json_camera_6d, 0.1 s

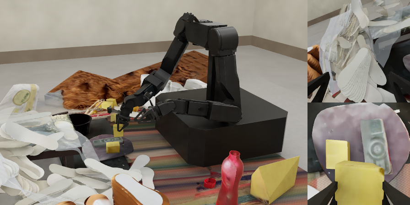R -204 148 2032, -39 89 24, -19 -34 92, 56. L -74 85 1664, -89 42 -18, -22 -5 97, 99. Camera 962, 0 -94 -34
{"right": {"position": [-0.204, 0.148, 2.032], "rotation": [-0.898, -0.316, -0.305, -0.195, -0.336, 0.922], "gripper": 0.056}, "left": {"position": [-0.074, 0.085, 1.664], "rotation": [-0.398, -0.907, -0.136, -0.222, -0.049, 0.974], "gripper": 0.099}}

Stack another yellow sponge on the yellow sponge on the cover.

{"right": {"position": [-0.222, 0.173, 1.986], "rotation": [-0.899, -0.314, -0.305, -0.200, -0.326, 0.924], "gripper": 0.044}, "left": {"position": [-0.074, 0.085, 1.664], "rotation": [-0.398, -0.907, -0.136, -0.222, -0.049, 0.974], "gripper": 0.099}}
